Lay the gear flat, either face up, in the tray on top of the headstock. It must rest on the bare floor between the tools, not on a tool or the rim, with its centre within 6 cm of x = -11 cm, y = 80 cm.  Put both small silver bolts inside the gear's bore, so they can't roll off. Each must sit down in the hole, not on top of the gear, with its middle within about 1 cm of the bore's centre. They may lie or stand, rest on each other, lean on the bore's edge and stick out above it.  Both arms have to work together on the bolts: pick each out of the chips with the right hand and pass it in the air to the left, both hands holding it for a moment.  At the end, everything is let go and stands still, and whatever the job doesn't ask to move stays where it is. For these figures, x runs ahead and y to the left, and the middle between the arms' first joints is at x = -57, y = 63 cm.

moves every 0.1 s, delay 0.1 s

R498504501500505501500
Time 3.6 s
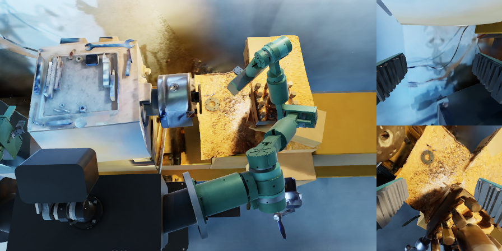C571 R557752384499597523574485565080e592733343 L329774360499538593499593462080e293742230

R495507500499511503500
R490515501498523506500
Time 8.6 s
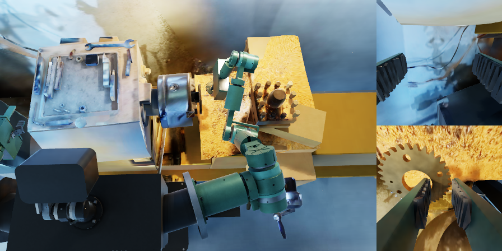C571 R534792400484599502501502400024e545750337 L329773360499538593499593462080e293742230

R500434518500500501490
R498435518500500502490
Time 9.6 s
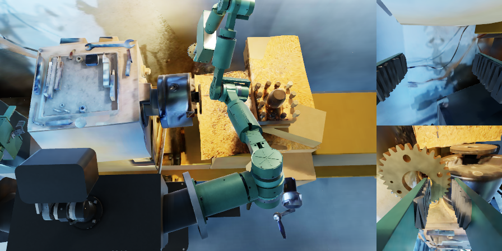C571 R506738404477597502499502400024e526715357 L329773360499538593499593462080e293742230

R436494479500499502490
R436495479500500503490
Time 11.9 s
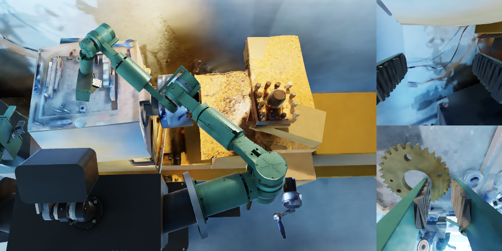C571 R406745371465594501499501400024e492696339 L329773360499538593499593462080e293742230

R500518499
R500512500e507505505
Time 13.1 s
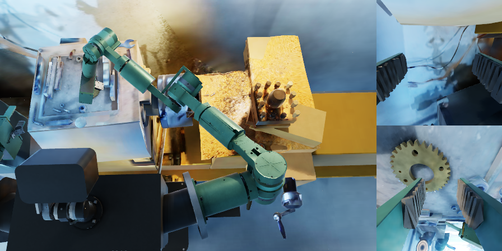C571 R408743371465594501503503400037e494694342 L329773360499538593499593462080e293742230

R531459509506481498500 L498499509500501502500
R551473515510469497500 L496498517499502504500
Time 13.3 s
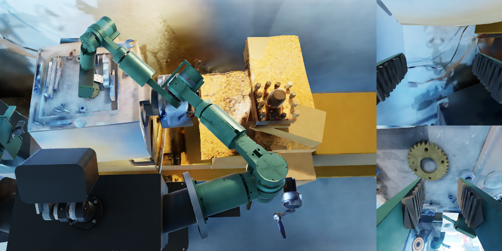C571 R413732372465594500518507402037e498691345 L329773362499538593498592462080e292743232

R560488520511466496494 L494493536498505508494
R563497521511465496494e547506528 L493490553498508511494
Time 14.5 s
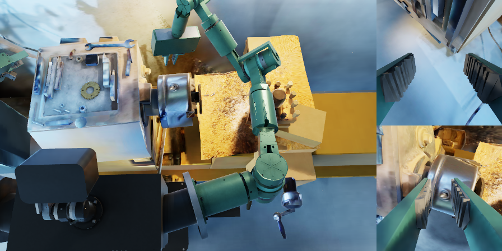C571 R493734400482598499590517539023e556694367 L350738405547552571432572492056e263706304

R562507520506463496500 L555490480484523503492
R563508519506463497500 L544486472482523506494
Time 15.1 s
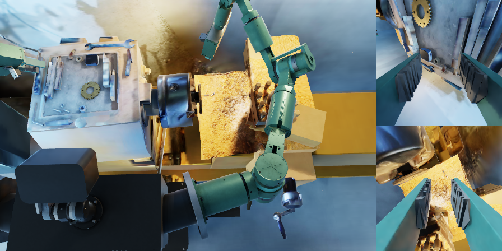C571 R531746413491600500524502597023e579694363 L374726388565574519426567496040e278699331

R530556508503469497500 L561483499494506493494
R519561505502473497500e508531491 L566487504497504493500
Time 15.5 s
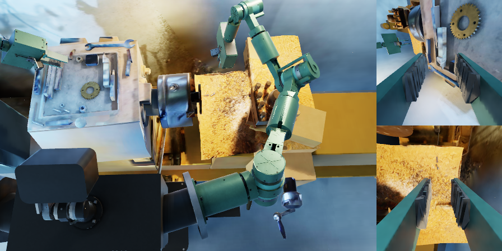C571 R540772416495600500480499598023e583705360 L401720390574567510433574496033e296700345

R501566498501481498500 L567490498498503495495
R500566498501482498500 L567490496499503495500
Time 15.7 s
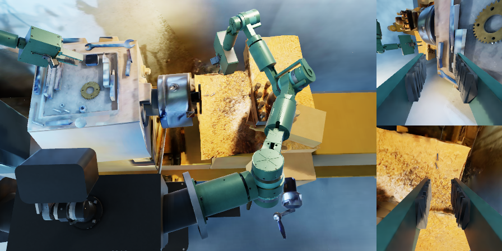C571 R541786416496600501465498594023e582711358 L416717390577564507436577496030e306700351

R500565499500484499500 L566491493498503496494
R500565499500485499500 L566491491499503496495
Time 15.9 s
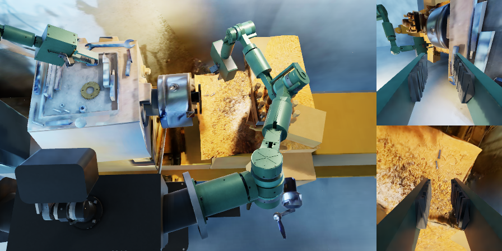C571 R541800416497600501453498588023e579716357 L430715389579561505439579496026e317700355

R499561499500490499500 L562492490500502496495
R499558498500495500500 L559493489500502497500
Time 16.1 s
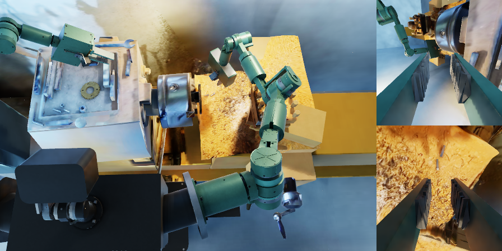C571 R541814416498600501446498584023e575721356 L444714388581559504441581497023e327700357

R498540498e480517496 L542495491
R498524499 L525497494
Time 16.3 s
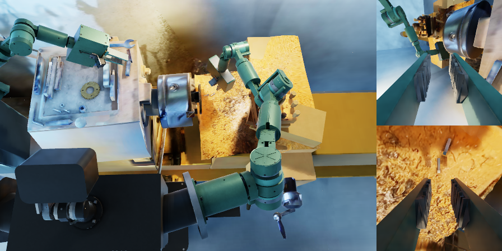C571 R542824415498600500445499583023e570725355 L454712385582558502442582498022e335700358

R499511500 L511499498
R499502500 L503500499
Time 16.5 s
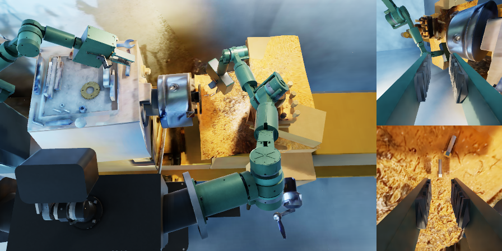C571 R541826415498600500445498583023e568726355 L457712386581558503442582498022e337699359

hold
hold
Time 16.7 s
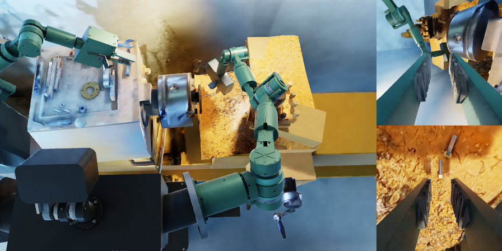C571 R541827415498600500444498583023e568726355 L457712386581558503442582498022e338699359

R500504499
R499508499
R498514500
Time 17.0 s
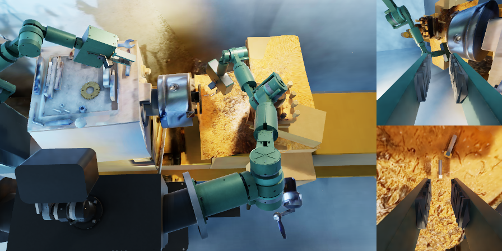C571 R541828415498600500444498583023e567727355 L457712386581558503442582498022e338699359

R498520499501501500500
R498516499
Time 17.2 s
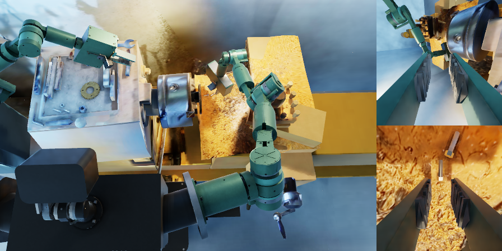C571 R541832415498600501445498583023e564727355 L457712386581558503442582498022e338699359

R498510500
R499505500500500500483
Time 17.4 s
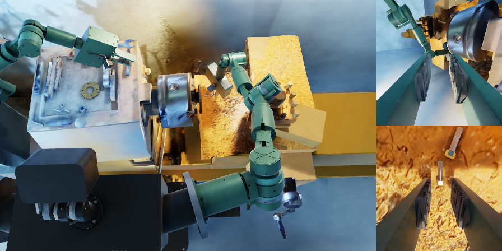C571 R541835415498600501445498584023e563728355 L457712386581558503442582498022e338699359

R500501500500500500483
R500499500500500500492
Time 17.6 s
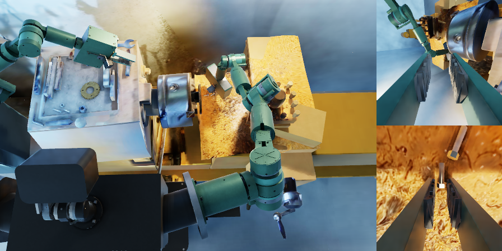C571 R540835414498600501445498584010e562728355 L457712386581558503442582498022e338699359

hold
hold
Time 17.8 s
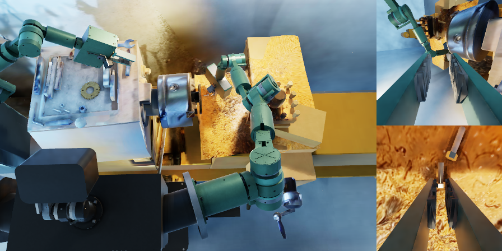C571 R540835415498600501445498583010e562728355 L457712386581558503442582498022e338699359

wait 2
R500492500
R500483500
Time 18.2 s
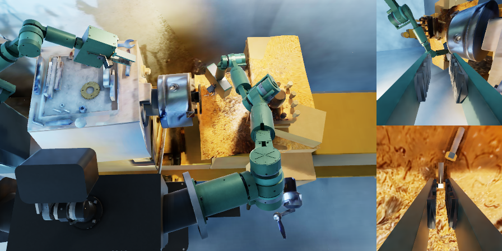C571 R539834415497600501445497583010e563728355 L457712386581558503442582498022e338699359

R500465501500501500490
R501449500
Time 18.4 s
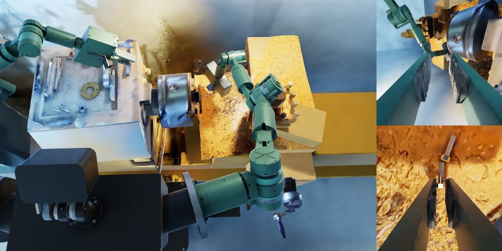C571 R539827415497600501446498584010e568727355 L457712386581558503442582498022e338699359

R502441499499507501490
R501437499499513503490
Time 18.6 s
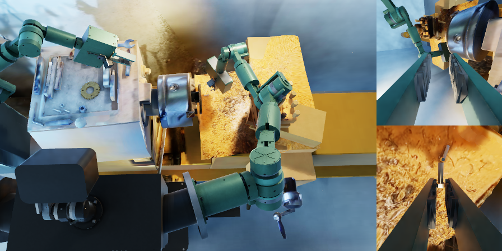C571 R539814415496600501450498587010e575723355 L457712386581558503442582498022e338699359

R500435498499516504490
R499435497498517505490
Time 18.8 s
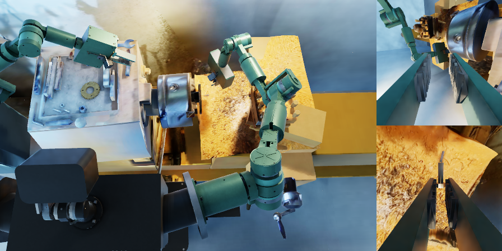C571 R539800414494600500462497592010e580719356 L457712386581558503442582498022e338699359

R499436497498518507490
R498436497498519507490e515486500
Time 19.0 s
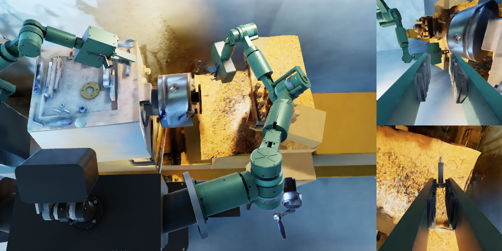C571 R538786413488599500475498597010e584715356 L457712386581558503442582498022e338699359

R499435496498519507490e511486501
R498436496498519507490
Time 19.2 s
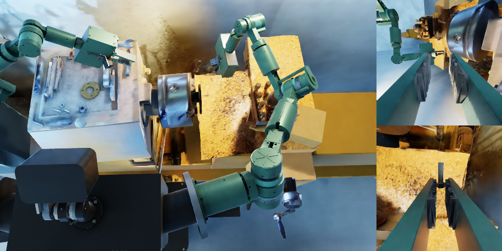C571 R538772412483599500491499600010e587711356 L457712386581558503442582498022e338699359

R494436494497521508490
R489436493496522509490
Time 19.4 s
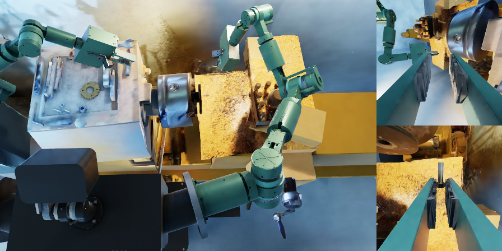C571 R536758411477597501508501600010e589707357 L457712386581558503442582498022e338699359

R481440490494524510490
R474443487493526512490
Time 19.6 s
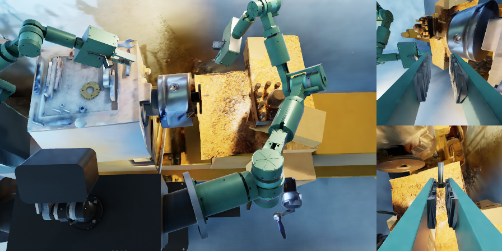C571 R533744409470595501527507596010e590704358 L457712386581558503442582498022e338699359

R462455483492527514490
R452467479490528515490
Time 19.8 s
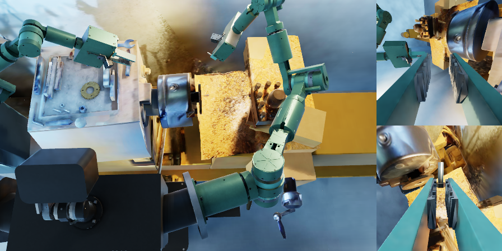C571 R525733406460592503546517587010e588704358 L457712386581558503442582498022e338699359

R445478476489527516490e480525502
R441485475489526516490e476532500
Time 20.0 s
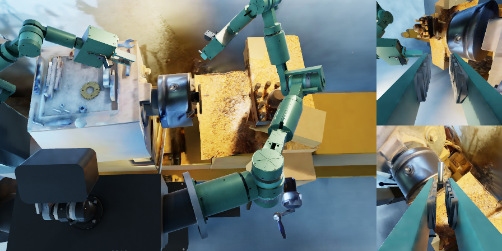C571 R513728400451587505561531573010e585708359 L457712386581558503442582498022e338699359

R441487475487524517490
R441487475484522517490
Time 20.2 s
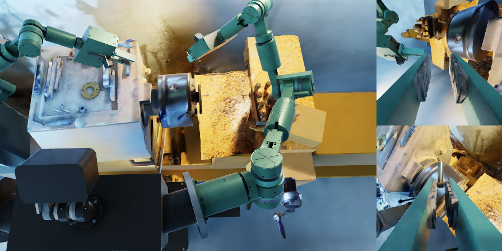C571 R500725394441581507569546556010e580714358 L457712386581558503442582498022e338699359

R441487475482521517490
R440486475482520518490
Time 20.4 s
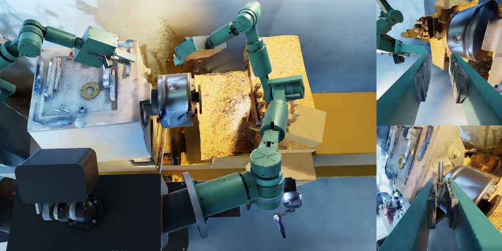C571 R487722389433573507570561536010e573720358 L457712386581558503442582498022e338699359

R444487477483519517490
R448488478483518516490
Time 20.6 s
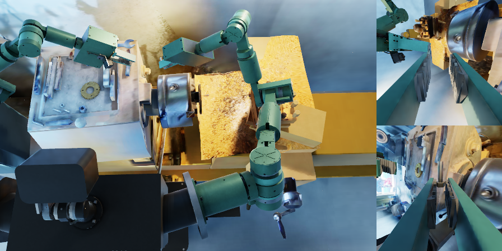C571 R475719383425565508566574516010e566726356 L457712386581558503442582498022e338699359

R463492484488512511490e468521491
R478495490494507506490e477514493
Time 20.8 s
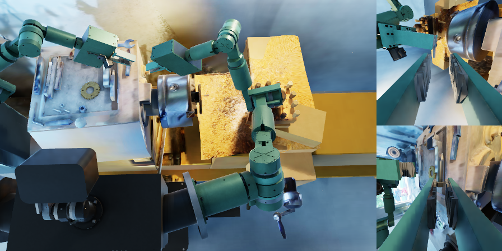C571 R466717379420559510559581502010e560730354 L457712386581558503442582498022e338699359

R490497495497503503490
R497499498
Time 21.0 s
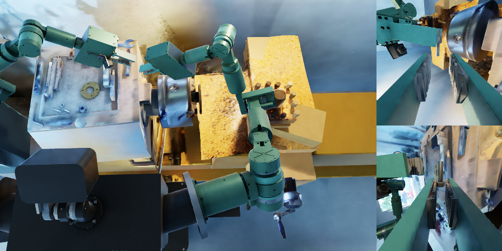C571 R464716378419558511558582498010e557732353 L457712386581558503442582498022e338699359

hold
hold
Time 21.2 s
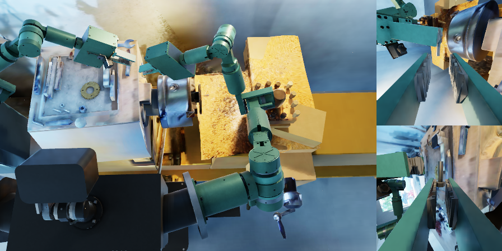C571 R464716378419558511558582498010e556732353 L457712386581558503442582498022e338699359

hold
L503502500
L507504500
L513507501
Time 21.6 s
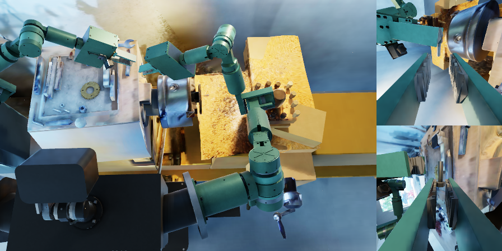C571 R464716378419558511558582498010e556732353 L458713386582558503442582498022e339699359

L517510501
L513509500
